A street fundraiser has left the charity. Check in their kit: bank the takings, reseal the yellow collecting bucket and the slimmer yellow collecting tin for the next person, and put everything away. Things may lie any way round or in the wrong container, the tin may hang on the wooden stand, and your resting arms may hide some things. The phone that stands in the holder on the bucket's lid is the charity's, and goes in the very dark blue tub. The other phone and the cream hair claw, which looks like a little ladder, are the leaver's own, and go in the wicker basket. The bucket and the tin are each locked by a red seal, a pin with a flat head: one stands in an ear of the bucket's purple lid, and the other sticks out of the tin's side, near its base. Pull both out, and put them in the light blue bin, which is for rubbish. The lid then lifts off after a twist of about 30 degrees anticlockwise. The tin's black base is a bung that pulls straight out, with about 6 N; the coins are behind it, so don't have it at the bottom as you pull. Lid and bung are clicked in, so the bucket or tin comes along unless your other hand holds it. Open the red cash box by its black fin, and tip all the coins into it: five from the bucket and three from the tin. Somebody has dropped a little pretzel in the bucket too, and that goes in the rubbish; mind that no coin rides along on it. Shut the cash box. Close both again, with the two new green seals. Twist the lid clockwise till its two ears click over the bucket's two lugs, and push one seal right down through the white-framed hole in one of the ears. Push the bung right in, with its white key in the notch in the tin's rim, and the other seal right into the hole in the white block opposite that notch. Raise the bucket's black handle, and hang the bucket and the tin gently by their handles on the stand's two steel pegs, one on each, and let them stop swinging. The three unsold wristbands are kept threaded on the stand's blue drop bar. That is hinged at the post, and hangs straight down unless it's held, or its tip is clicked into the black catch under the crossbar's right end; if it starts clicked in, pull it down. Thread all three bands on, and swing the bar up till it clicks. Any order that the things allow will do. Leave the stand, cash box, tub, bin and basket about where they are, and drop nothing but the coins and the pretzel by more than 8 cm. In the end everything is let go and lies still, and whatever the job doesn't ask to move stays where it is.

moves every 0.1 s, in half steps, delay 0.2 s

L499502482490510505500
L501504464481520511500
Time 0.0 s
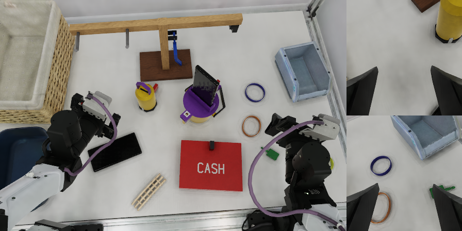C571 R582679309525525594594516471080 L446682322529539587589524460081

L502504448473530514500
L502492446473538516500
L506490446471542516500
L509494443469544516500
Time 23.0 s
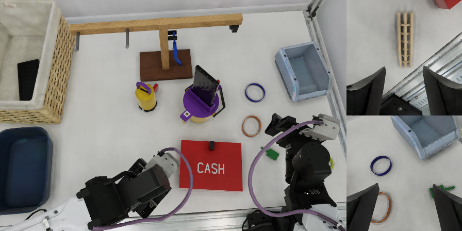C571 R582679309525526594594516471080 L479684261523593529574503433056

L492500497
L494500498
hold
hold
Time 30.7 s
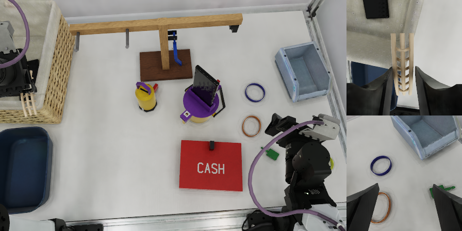C571 R582679309525526594594516471080 L402650323484588546597505524030

L452480542506476498490
L444480554506472500490
L452484544506476500490
L461490535504478500490
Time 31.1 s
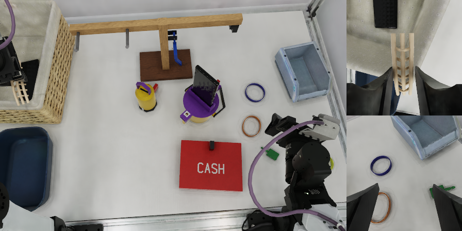C571 R582679309525526594594516471080 L395649330481587546594504533030

L468488526502480500490
L468482529504482500490
L470484526504482502490
L475490516502484502490
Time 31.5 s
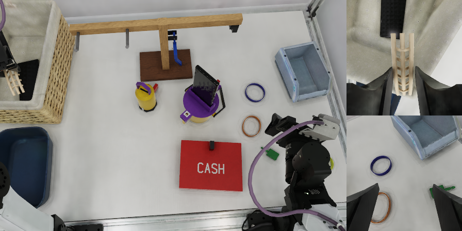C571 R582679309525526594594516471080 L389650336478587545592503540030

L479490512502486502490
L481486513504488502490
L481484513504488502490
L481484513504488502490
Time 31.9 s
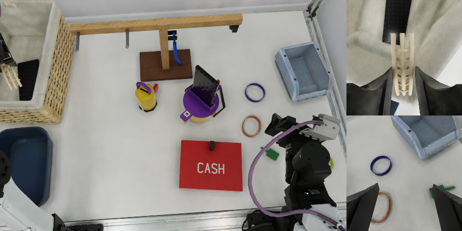C571 R582679309525526594594516471080 L386650339476587544590503544030

L481484513504488502490
L485486509504488502490
L490486503502490502490
L492484499502492502490
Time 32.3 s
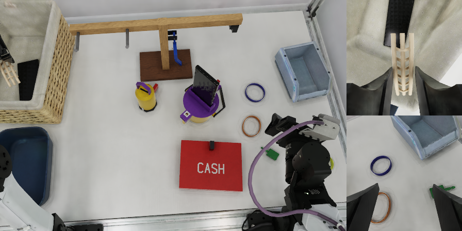C571 R582679309525526594594516471080 L384650342475586544589502546030

L494482500502492502490
L494484500504492502490
L494484500504492502490
L494488500502494502490
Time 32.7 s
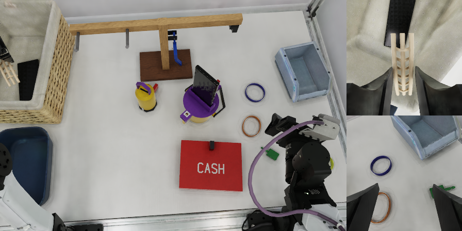C571 R582679309525526594594516471080 L383650342474586543588502547030

L496488500
L498490502
L500500500
L500508498
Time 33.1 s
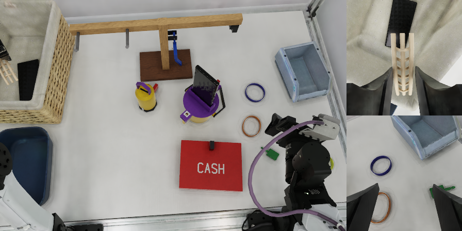C571 R582679309525526594594516471080 L383648342472585544587503550030

L500508500
L500506500
L500504500
hold
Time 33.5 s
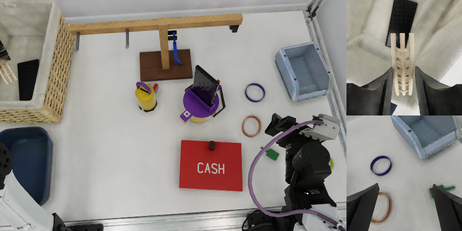C571 R582679309525526594594516471080 L382648342472585544586503550030

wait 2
L500532500
L500562500
L500562500
L498548506510500503490
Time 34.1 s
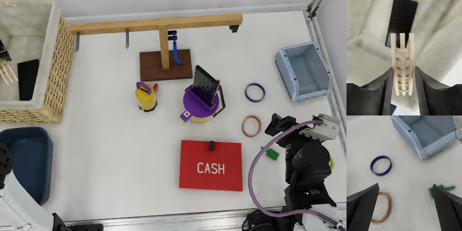C571 R582679309525526594594516471080 L382652341473587541586503550030

L494524520522500506490
L494510520523502508490
L494518520521502508490
L492524523521502508490
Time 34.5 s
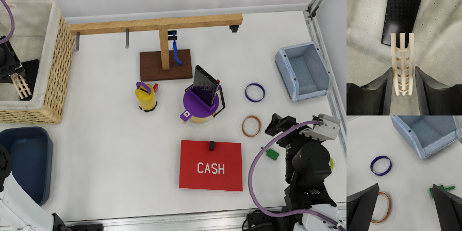C571 R582679309525526594594516471080 L383668339475590535586505550030

L494514522522502506490
L494522520520502506490
L492528521520502506490
L494522520518502505490
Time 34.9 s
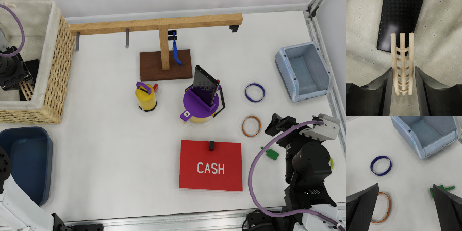C571 R582679309525526594594516471080 L383678339475590536586504550030

L494532520518502505490
L494540524518502505490
L496536520514502505490
L497532518512502503490
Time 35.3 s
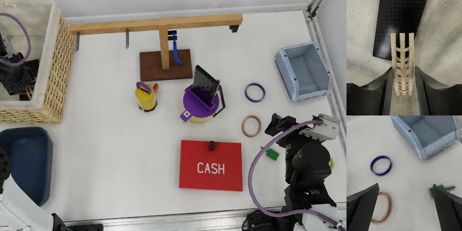C571 R582679309525526594594516471080 L383685339474589538586504550030

L496528520512502503490
L497530514508502503490
L499532508
L499524508
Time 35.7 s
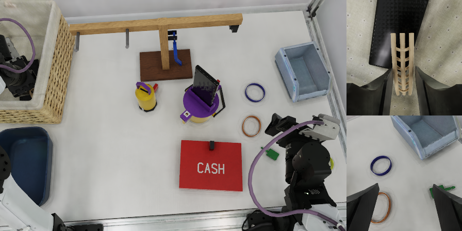C571 R582679309525526594594516471080 L382691340473587542586503551030

L500518506
L502510506504502502514
L502508504504502500513
L502508502504502500512
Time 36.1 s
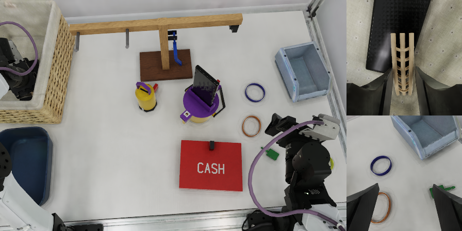C571 R582679309525526594594516471080 L382694341473586542586503551030

L502508502
L502508500
L502504502
hold
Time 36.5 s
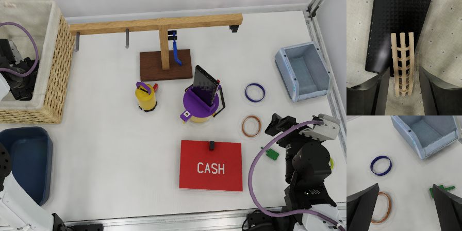C571 R582679309525526594594516471080 L382695341472586543586503551042

L502464502
L502428500
L502394498
L500360502
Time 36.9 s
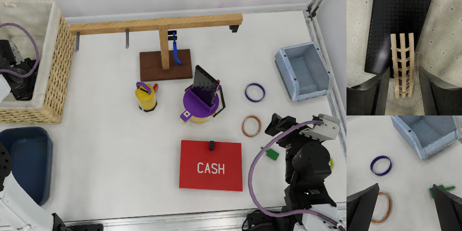C571 R582679309525526594594516471080 L382695341472586543586502551042

L500340502
L502334494
L507338487
L510346479
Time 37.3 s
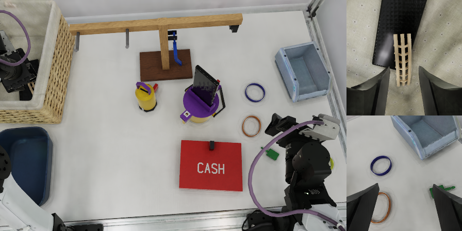C571 R582679309525526594594516471080 L381682343472586543586502551042

L537354469502508498500
L563360461506514496500
L588386455512522497500
L604396460518528495500
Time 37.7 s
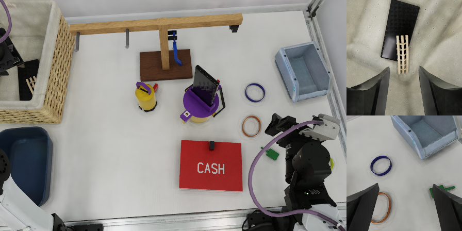C571 R582679309525526594594516471080 L381663344471584546586502551042

L615408469524532496500
L588434481520526496500
L583448489522524496500
L583454491524524496500
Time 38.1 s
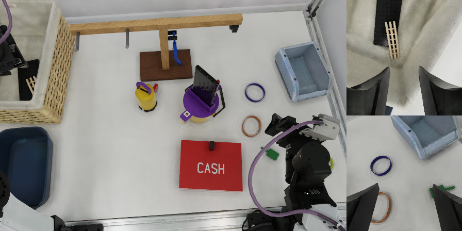C571 R582679309525526594594516471080 L393651338478582553591498542042

L599454486526528496500
L585446493526524498500
L587438497532526499500
L585446497532526497500
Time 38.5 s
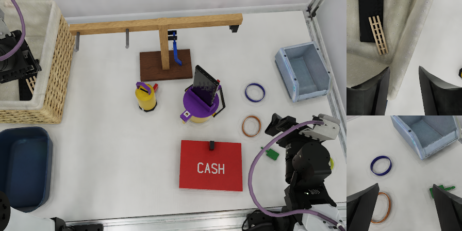C571 R582679309525526594594516471080 L404650335485579560594493533042

L597458488532528497500
L609456489535532495500
L613454491537534495500
L609452493539532495500
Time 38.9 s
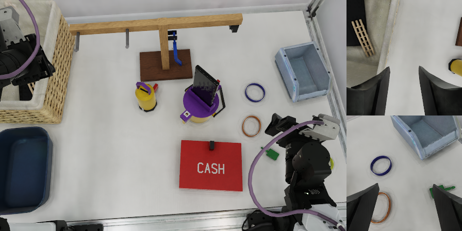C571 R582679309525526594594516471080 L415647333492572569597490521042

L607460493539530493539
L609464491539530493539
L607466491537530493528
L607466493539530491500
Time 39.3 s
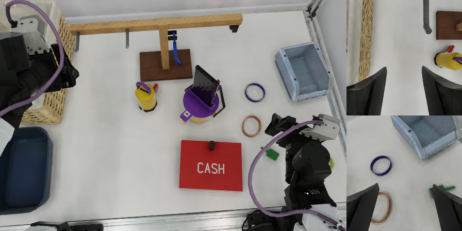C571 R582679309525526594594516471080 L430646331504563577599487505066

L607468493539530491500
L607470493539528491500
L607470491539528489500
L605468492541528489500
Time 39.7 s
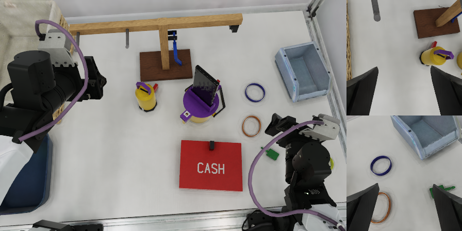C571 R582679309525526594594516471080 L445648328517554582598486490080

L601470490541526489500
L601468492541526489500
L603466492541526489500
L601466492543526489500
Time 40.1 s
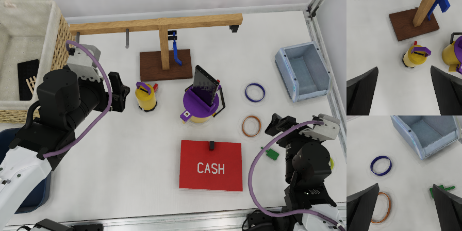C571 R582679309525526594594516471080 L460652325531544584595485473080

L570464498535518491500
L570474498533518493500
L576482498531518492500
L593494491533522495500
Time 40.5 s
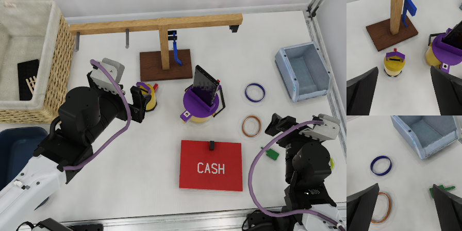C571 R582679309525526594594516471080 L474652323543531585590486459080

L577494490526518496500
L575486492529518494500
L575478492533518491500
L585482491533522491500
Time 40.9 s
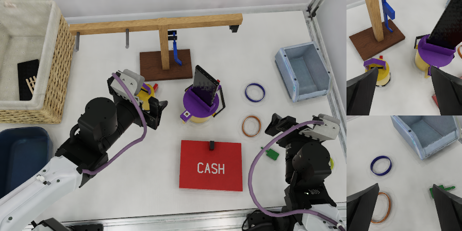C571 R582679309525526594594516471080 L485655321552524582585489449080

L575488486527520492500
L565482489525518492500
L557472489525516492500
L557474487523516492500
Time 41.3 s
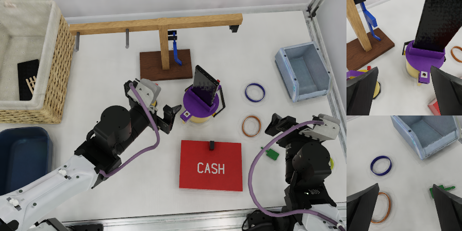C571 R582679309525526594594516471080 L495658320559515579581493442080

L555482484521516494500
L547482486519514493500
L541480487516512495500
L537480487514512495500
